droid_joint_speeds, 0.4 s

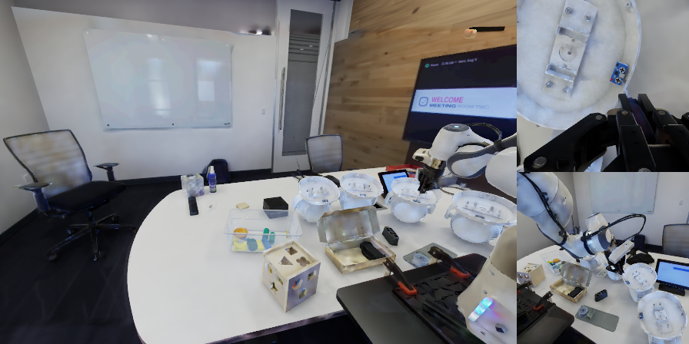R joints -104 49 62 -123 -89 146 -48, 484 -398 250, 30 -28 -91, -86 34 -38, 14. Camera -150 634 655, 89 -29 -35, -29 -96 3

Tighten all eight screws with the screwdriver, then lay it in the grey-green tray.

[0.00, -0.01, -0.01, -0.01, -0.01, 0.02, 1.96, 1.00]
